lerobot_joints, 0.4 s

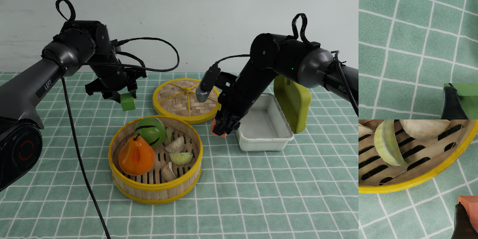R joints 20 124 -109 13 65 -53, 451 -79 93, 16 29 -94, 93 -37 4, 31. L joints -13 134 -130 -5 64 -25, 555 153 103, 39 -16 -91, 18 -95 24, 33. Camera 14 27 513, 74 -2 -68, -2 -100 1
{"right_j1.pos": 20.3, "right_j2.pos": 124.1, "right_j3.pos": -108.9, "right_j4.pos": 13.5, "right_j5.pos": 64.7, "right_j6.pos": -52.6, "right_grip.pos": 31, "left_j1.pos": -13.0, "left_j2.pos": 134.0, "left_j3.pos": -129.8, "left_j4.pos": -4.8, "left_j5.pos": 64.3, "left_j6.pos": -25.3, "left_grip.pos": 34}

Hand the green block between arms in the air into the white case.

{"right_j1.pos": 20.5, "right_j2.pos": 122.2, "right_j3.pos": -108.4, "right_j4.pos": 3.9, "right_j5.pos": 65.5, "right_j6.pos": -55.6, "right_grip.pos": 25, "left_j1.pos": -13.0, "left_j2.pos": 134.0, "left_j3.pos": -129.6, "left_j4.pos": -4.8, "left_j5.pos": 64.3, "left_j6.pos": -25.3, "left_grip.pos": 28}
